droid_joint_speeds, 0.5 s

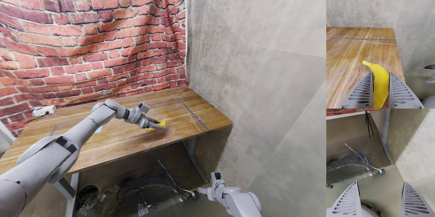R joints -68 -1 -1 -101 0 -53 -1, 439 -232 -212, 50 -1 -86, 1 -100 2, 119. L joints 4 28 38 -56 -12 19 -60, 695 63 76, 31 -71 -63, -92 -40 0, 44. Base. Camera 49 23 643, 83 2 -56, 1 -100 -3

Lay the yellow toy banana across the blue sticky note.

[0.00, 0.00, 0.00, 0.00, 0.00, 0.00, 0.00, 0.00, 0.00, 0.01, 0.00, -0.02, -0.01, 0.01, 0.00, 0.68, 0.000, 0.000, 0.000]
